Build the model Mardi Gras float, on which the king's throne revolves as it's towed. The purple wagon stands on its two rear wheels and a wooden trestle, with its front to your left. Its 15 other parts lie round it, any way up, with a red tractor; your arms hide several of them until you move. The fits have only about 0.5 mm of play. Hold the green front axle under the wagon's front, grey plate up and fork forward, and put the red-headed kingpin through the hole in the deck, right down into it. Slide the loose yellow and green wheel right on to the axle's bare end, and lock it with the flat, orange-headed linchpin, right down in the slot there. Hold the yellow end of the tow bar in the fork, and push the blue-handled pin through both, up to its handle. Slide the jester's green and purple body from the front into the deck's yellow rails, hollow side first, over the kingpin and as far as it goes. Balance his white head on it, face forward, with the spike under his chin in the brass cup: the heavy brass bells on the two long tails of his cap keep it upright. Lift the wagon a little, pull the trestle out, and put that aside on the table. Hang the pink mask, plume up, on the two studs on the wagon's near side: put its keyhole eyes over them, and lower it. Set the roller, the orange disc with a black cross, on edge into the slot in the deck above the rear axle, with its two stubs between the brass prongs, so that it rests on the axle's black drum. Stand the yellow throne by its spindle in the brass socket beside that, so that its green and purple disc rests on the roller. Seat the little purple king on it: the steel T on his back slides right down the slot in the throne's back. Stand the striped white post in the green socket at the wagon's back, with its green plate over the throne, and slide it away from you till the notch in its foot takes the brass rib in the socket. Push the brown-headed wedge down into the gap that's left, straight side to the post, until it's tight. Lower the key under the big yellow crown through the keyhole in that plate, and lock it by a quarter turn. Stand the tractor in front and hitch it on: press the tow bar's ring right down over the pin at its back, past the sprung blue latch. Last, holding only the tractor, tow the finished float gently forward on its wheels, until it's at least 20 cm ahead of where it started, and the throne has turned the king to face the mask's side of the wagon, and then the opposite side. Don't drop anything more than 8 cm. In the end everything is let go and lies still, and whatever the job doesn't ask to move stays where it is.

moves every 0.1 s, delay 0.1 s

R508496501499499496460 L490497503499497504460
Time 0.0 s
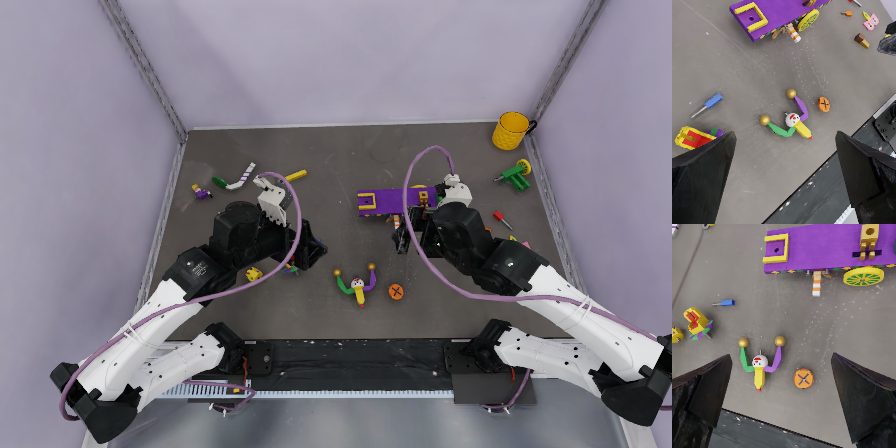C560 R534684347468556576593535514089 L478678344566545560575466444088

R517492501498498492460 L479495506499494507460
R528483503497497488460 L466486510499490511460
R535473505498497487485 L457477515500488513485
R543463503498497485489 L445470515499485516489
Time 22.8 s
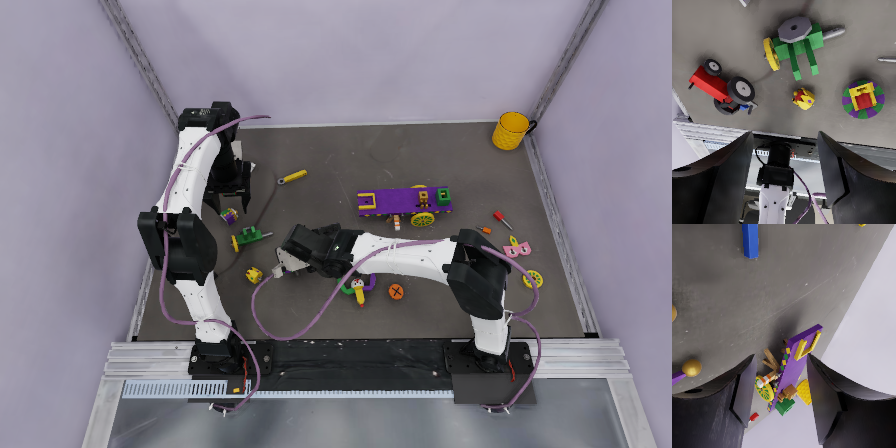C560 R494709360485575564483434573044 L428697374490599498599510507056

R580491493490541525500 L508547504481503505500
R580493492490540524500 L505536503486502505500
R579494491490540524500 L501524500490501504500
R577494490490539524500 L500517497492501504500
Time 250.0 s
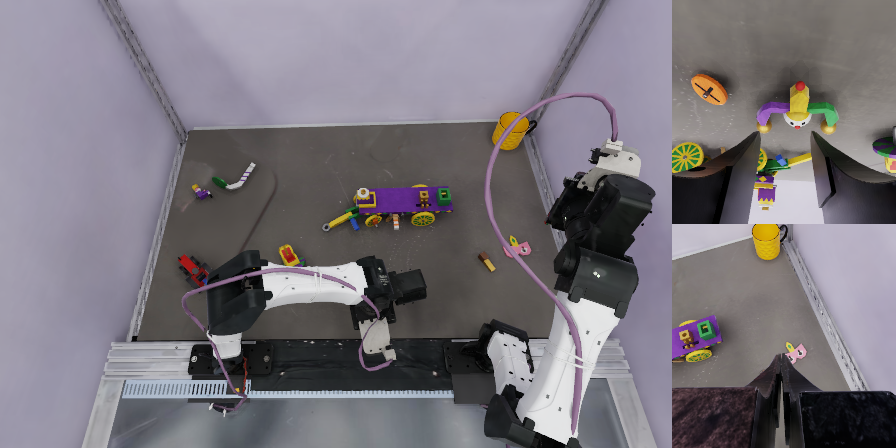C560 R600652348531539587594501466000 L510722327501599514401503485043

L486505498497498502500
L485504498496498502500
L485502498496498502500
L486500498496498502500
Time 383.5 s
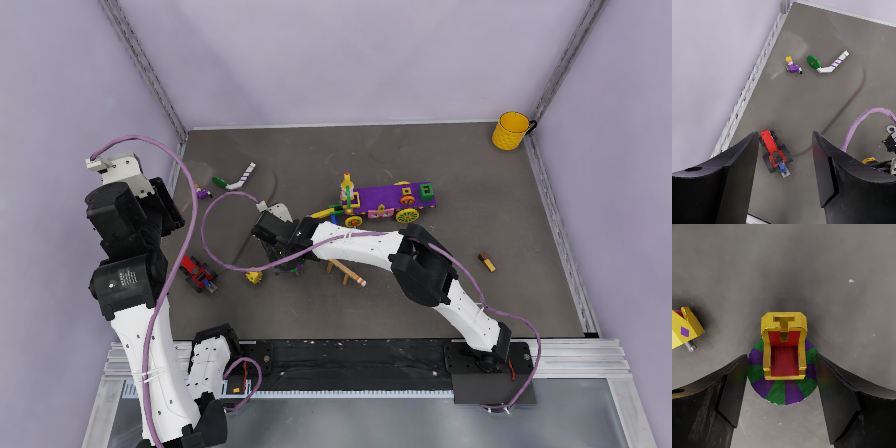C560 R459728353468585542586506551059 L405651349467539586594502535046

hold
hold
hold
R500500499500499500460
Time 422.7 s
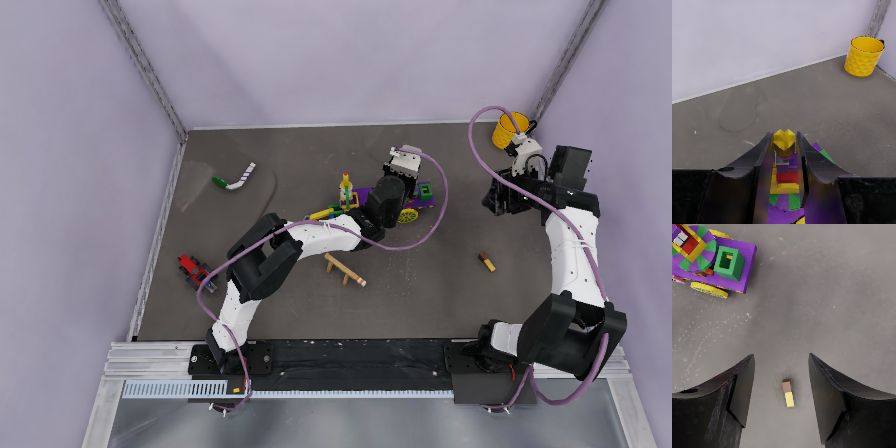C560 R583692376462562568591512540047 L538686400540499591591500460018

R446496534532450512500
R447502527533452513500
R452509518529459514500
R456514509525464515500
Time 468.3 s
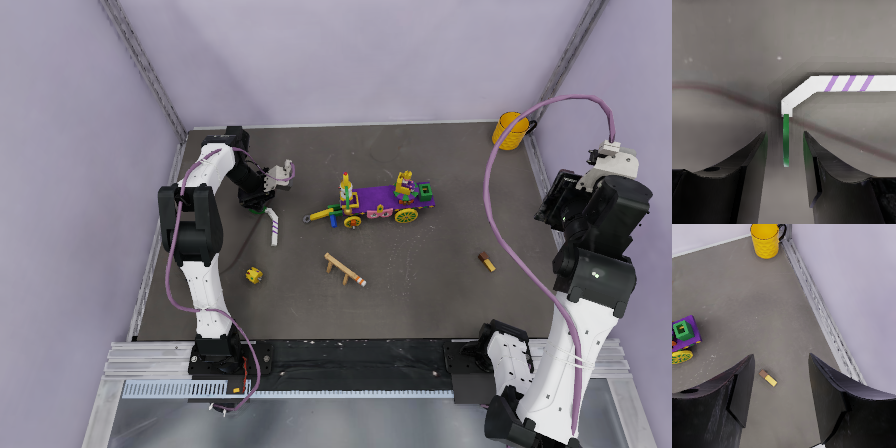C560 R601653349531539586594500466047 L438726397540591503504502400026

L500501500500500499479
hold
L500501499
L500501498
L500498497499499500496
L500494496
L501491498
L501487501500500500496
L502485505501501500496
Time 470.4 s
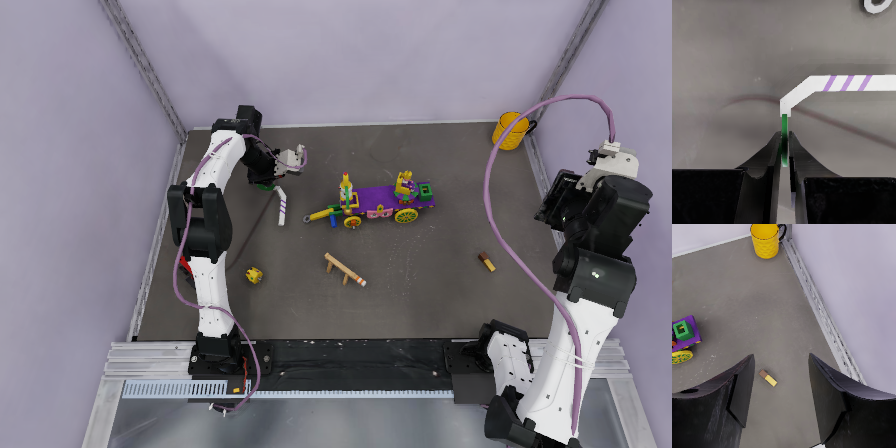C560 R601653349531539586594500466047 L446716410537592514496517402005

L519486530513506506496
L522483534515507506496
L525480539517507506496
L529478542520507506496
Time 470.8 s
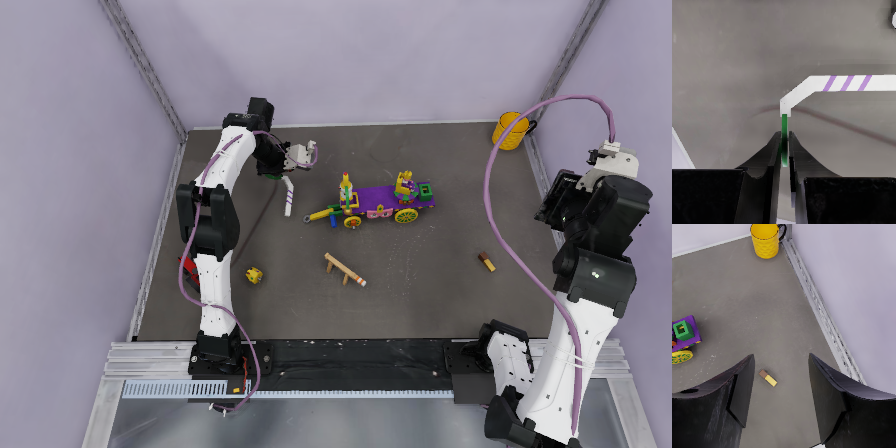C560 R601653349531539586594500466047 L451713415535592519490524404005

L532476542521507505496
L537473543524508505496
L541469546526508504496
L547465547529507503496
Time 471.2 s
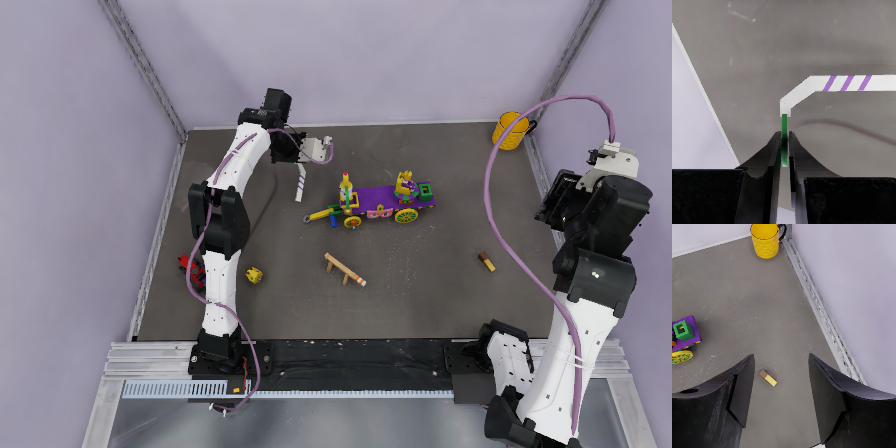C560 R601653349531539586594500466047 L463708425534588532481540411005

L553460547532507502496
L562455543535507501496
L568449541538507499496
L574445531540506496496
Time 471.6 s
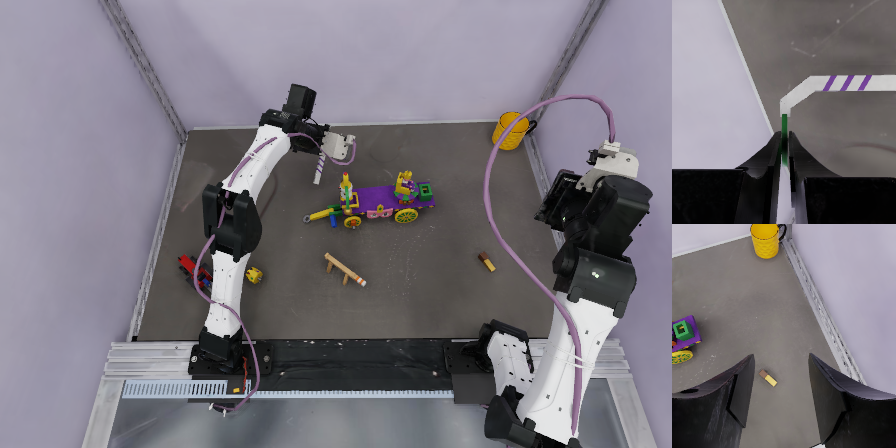C560 R601653349531539586594500466047 L479700433537579549472560425005

L576444522541505493496
L574446505539503491496
L572431494541503487496
L566417484541502483496
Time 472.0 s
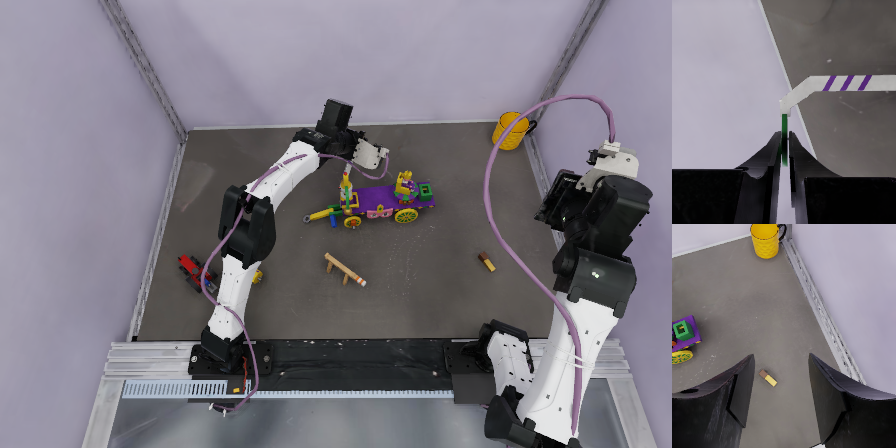C560 R601653349531539586594500466047 L503700434544565562467576444005

L560409477540501480496
L550413473536500480496
L543423470532499480496
L534435469528498481496
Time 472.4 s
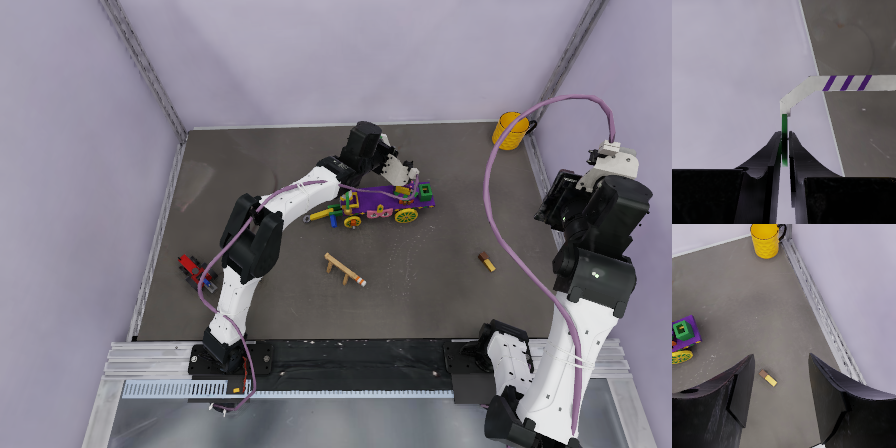C560 R601653349531539586594500466047 L523690423555543572472590467005

L528442468525498481496
L522445469522497482496
L519445469520497481496
L514444471519497481496
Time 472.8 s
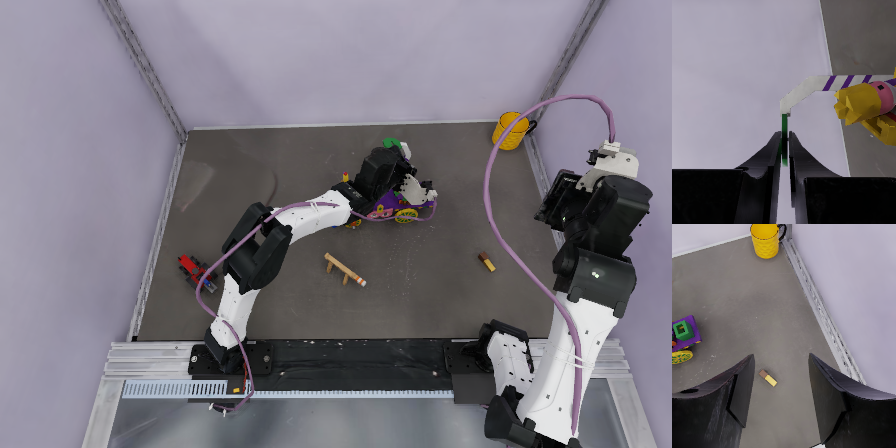C560 R601653349531539586594500466047 L534688411561529574478596481005

L511446472518497482496
L508449474516497482496
L507452475515497483496
L508455473513498484496
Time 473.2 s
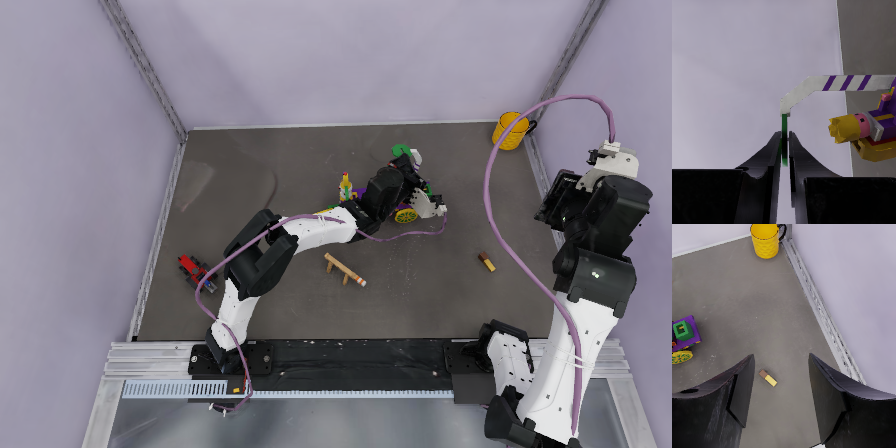C560 R601653349531539586594500466047 L538686403562518577485598489005

L510455470512500484496
L507457473511499484496
L505459477510500484496
L507464478509501485496
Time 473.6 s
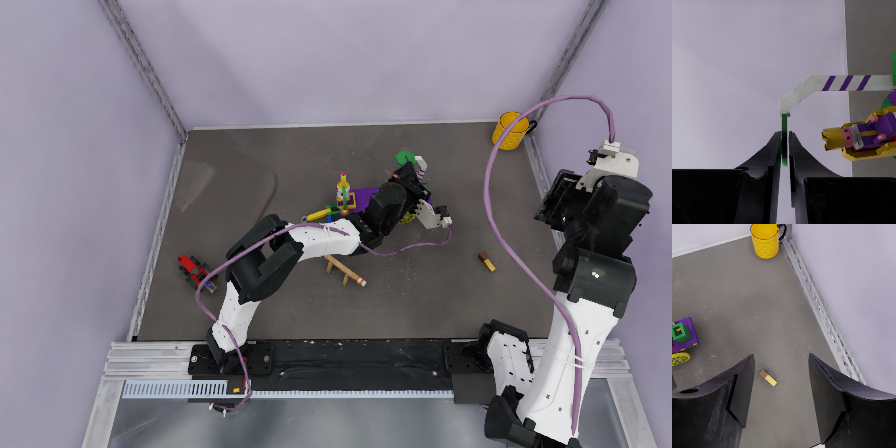C560 R601653349531539586594500466047 L540686397562511578489599494005

L509469478508502487496
L510475481506503489496
L510481484504503490496
L510481487504503491496
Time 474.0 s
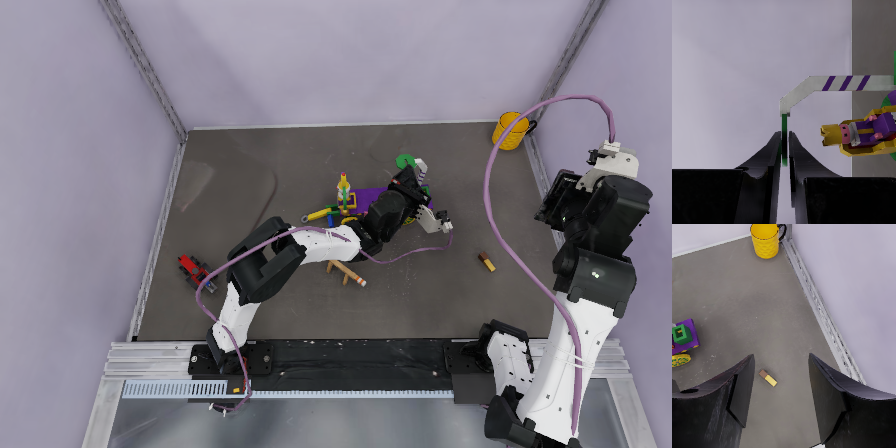C560 R601653349531539586594500466047 L540686395562507579492600497005

L510481488504503491496
L510481488503503492496
L510480488503503492496
L510481488503503492496
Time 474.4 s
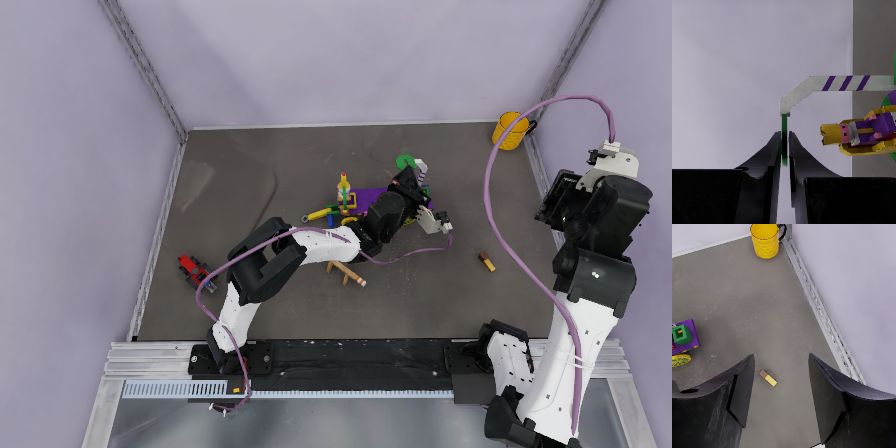C560 R601653349531539586594500466047 L540686394562506579493600498005

L510481488503503492496
L510481489503503492496
L508482491503503493496
L505485495502502494496
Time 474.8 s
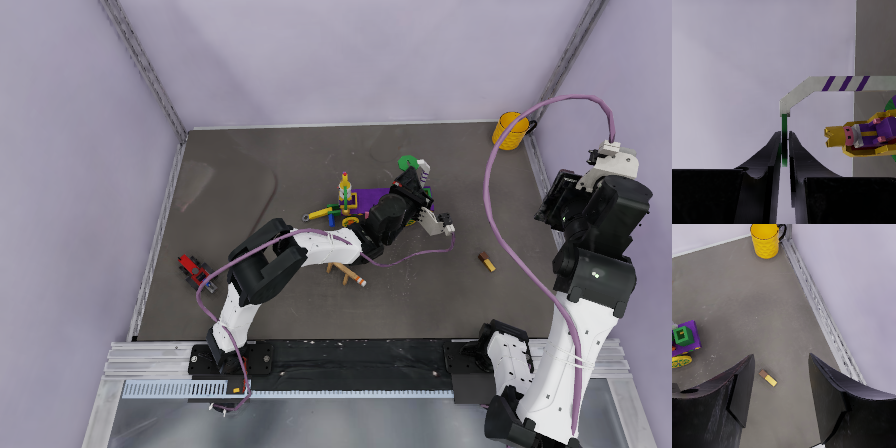C560 R601653349531539586594500466047 L541685393562505578494600499005

L502489499501501496496
L496493504
L489496511501496500496
L488496512501495501496
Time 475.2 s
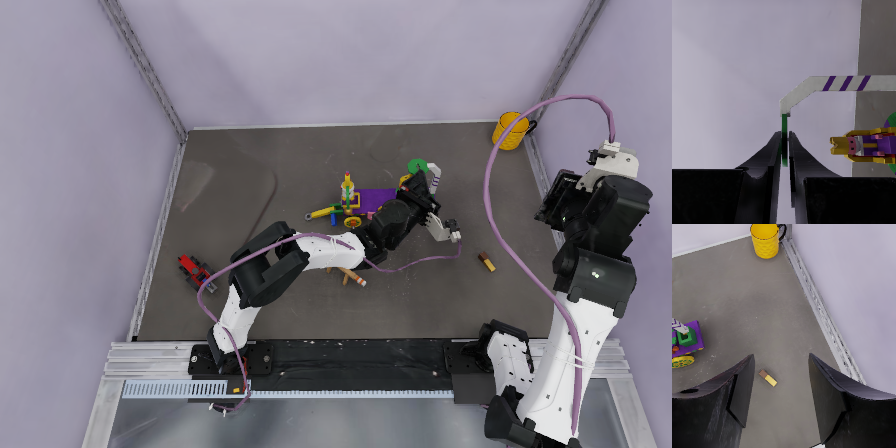C560 R601653349531539586594500466047 L546682388567500574500600500005

L489496510501496501496
L490497509501496501496
L493498506501497501496
L497500502
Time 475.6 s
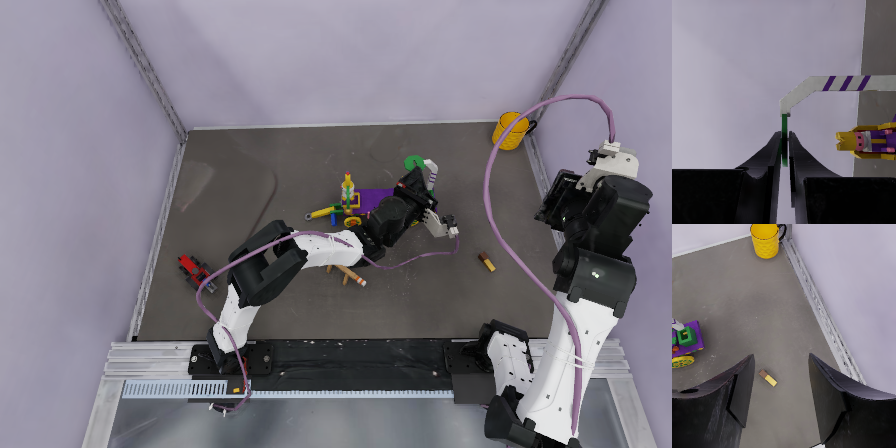C560 R601653349531539586594500466047 L544681390566499576501600500005

hold
L501502500
L501502500
L501502499
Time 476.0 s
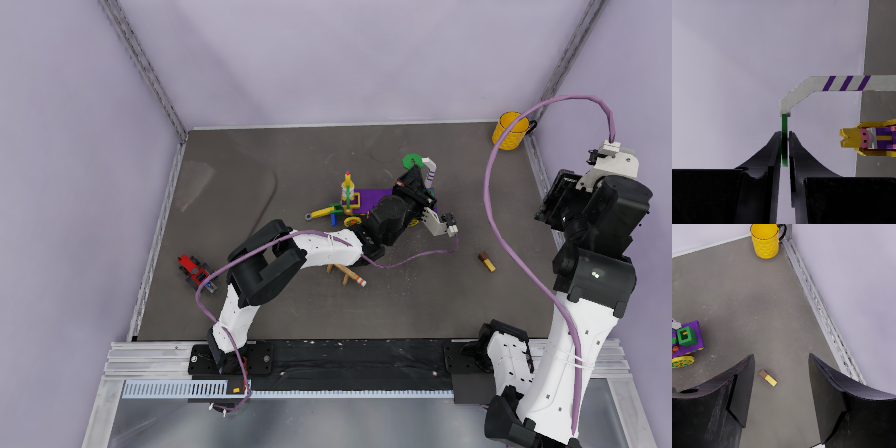C560 R601653349531539586594500466047 L543681391565499576500600501005

L502502499
L502502499
L501502500
L501502500
L501502500
L501502500
R498501503498497500500 L501502501
R497503506497495499500 L500502501
R496506510495492499500
R495508514494490499500 L501502500
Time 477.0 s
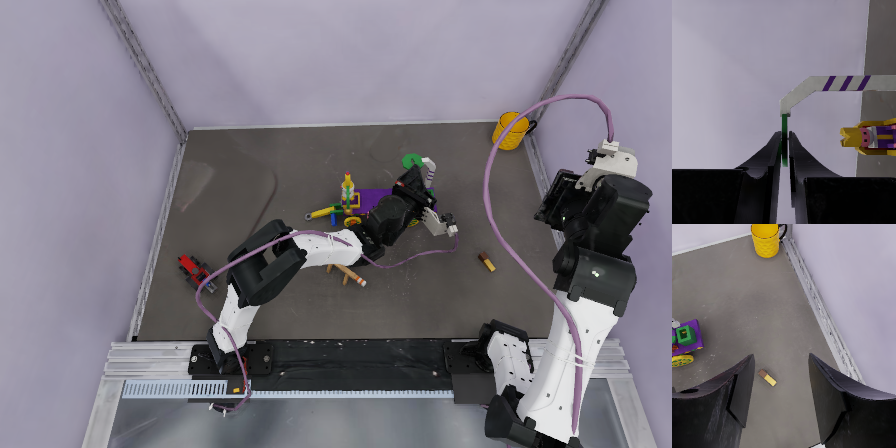C560 R601654349531540586594499467047 L543681391564499577500600501005

R493510518492486499500 L501502500
R491511521491483498500 L501502500
R487514527490477498500
R483517531489472498500
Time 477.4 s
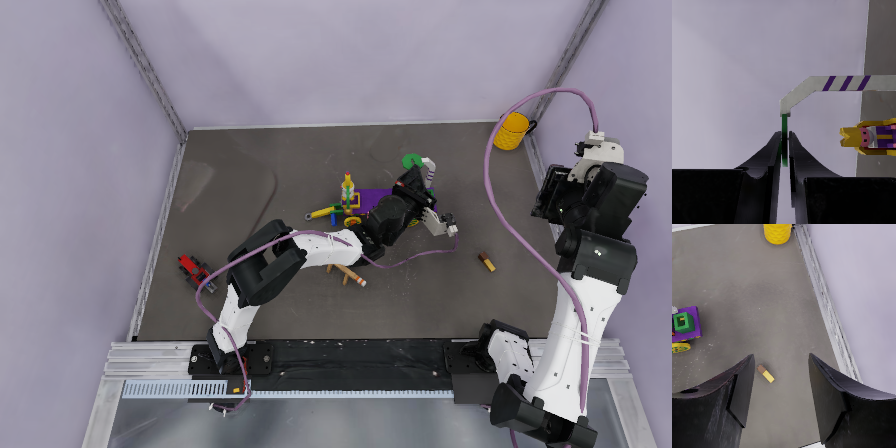C560 R600659355522548585597496477047 L543681391564499577500600501005

R479526539488464500500
R476533544488459502500
R473540547489454505500
R471543547492452508500
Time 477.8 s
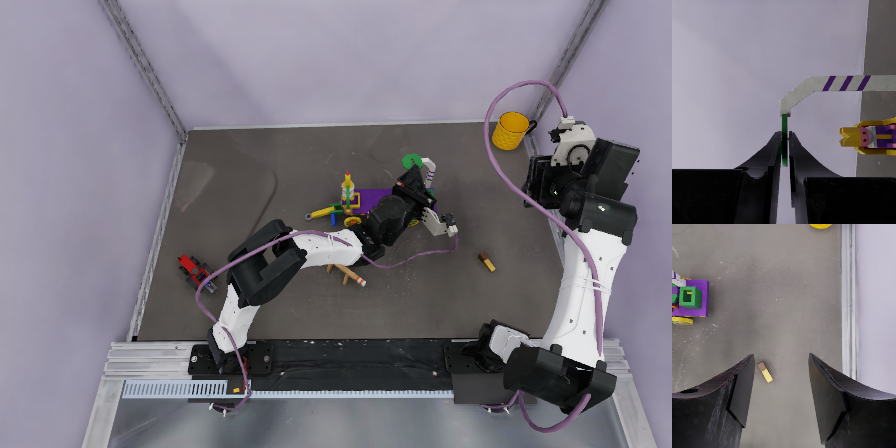C560 R598670367497561579600497507047 L543681391564499577500600501005

R470543544497452512500
R469540542502452516500
R470543540506455521500
R473545538508459526500
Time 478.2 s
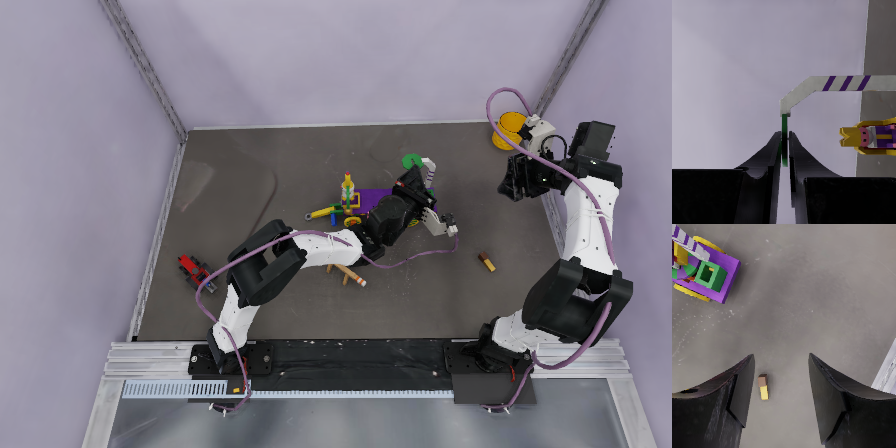C560 R593688382459567562588511547047 L543681391564499577500600501005

R476542530509467527500
R480535524510474527500
R482523516509482524500
R485514512509487521500
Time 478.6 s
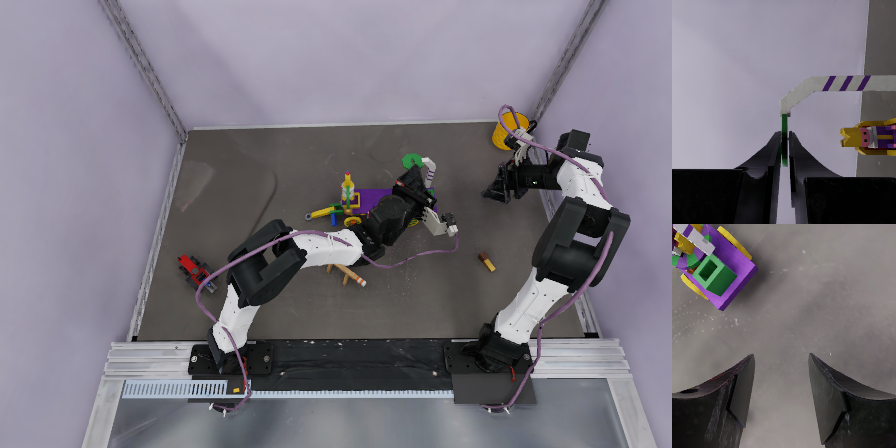C560 R589708392430554546567527570047 L543681391564499577500600501005

R488508507506492517500
R491505505503495515500
R493499503502497512500
R494493502502498510500
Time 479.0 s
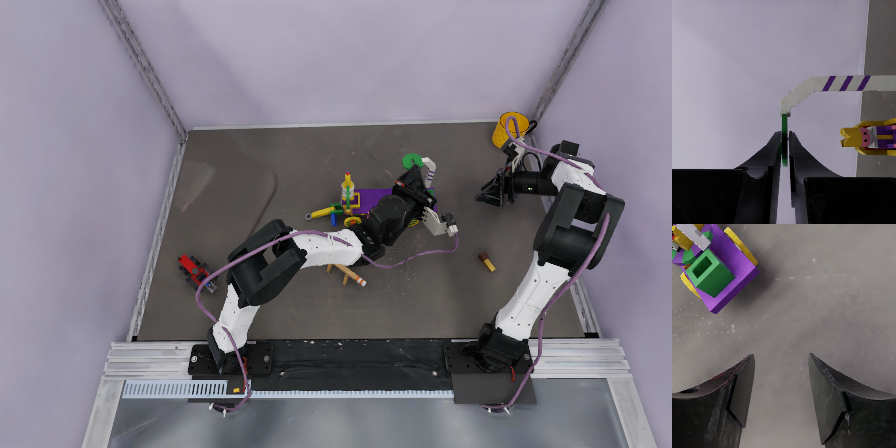C560 R588716394421544542558531575047 L543681391564499577500600501005

R494489500502498508500
R494487500502499507500
R494488500501499507500
R494489499500499507500
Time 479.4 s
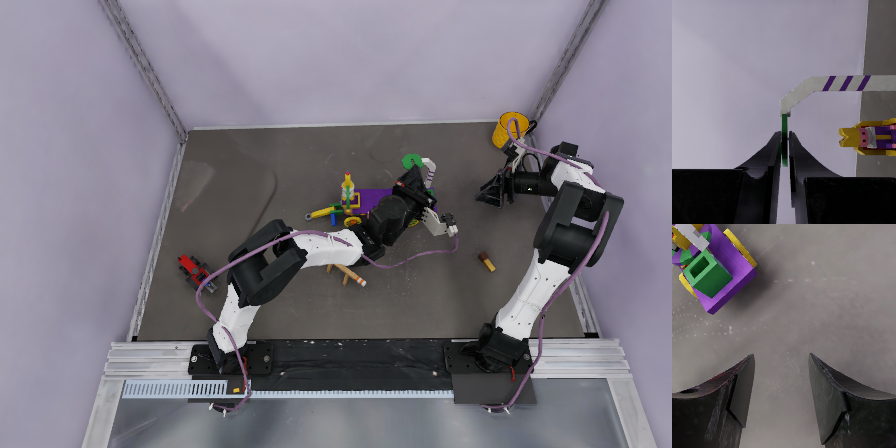C560 R588716395420542542557531576047 L543681391564499577500600501005

R494490498500499507500
R496493498499499505500
R496498497498500504500
R498501497498500502500
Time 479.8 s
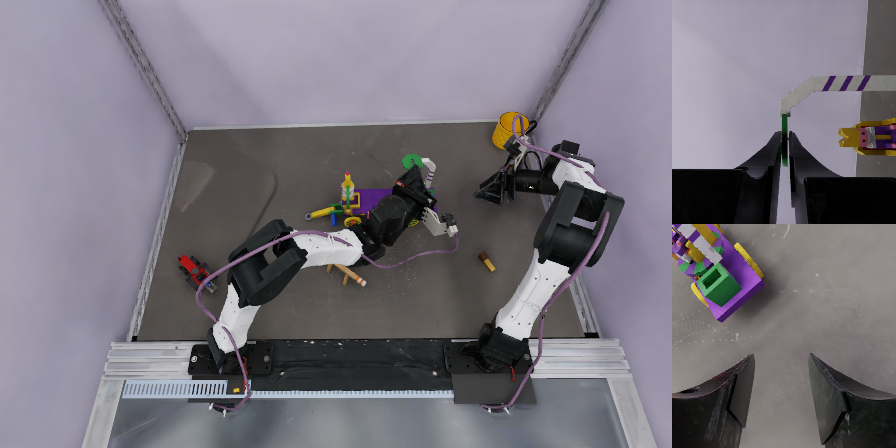C560 R587713395418538543555532577047 L543681391564499577500600501005

R499502498
R500502498
R500503499
R500503499
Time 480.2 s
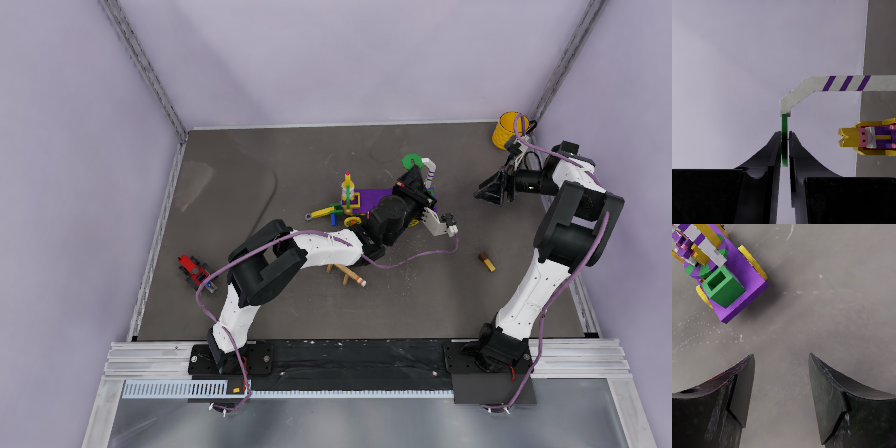C560 R586713395417537542554534577047 L543681391564499577500600501005

R500503500
R500503500
R500503499
R500502499
R500502499
R500502500
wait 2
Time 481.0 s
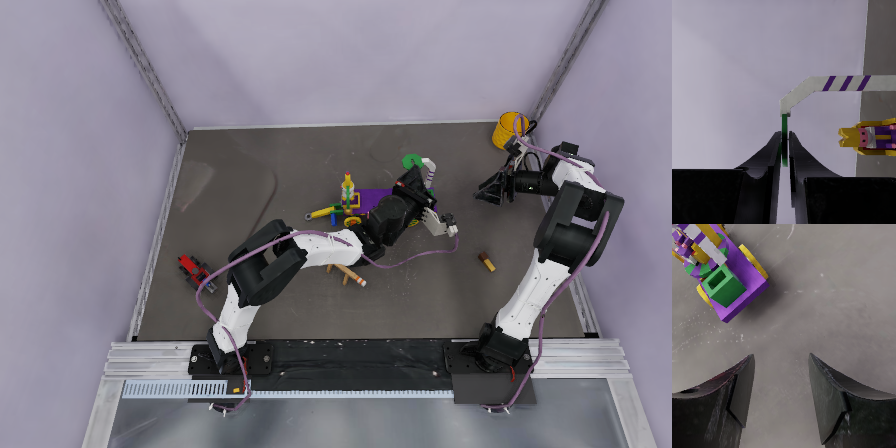C560 R586713395417537542554535577047 L543681391564499577500600501005

hold
hold
hold
L501501497500502500496
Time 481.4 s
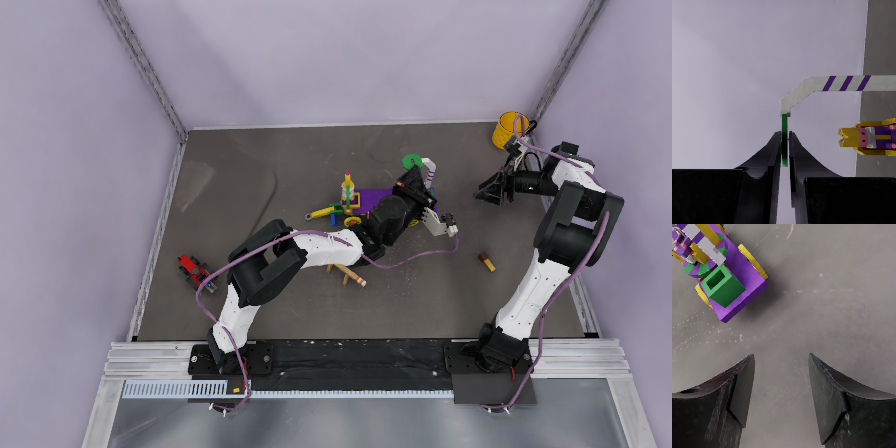C560 R586713395417537542554534577047 L543681391564499577500600501005

L502502495500504501496
L503502492500506501496
L503501489500507501496
L502502488500507501496
L500502487500507501496
L499499488500506500496
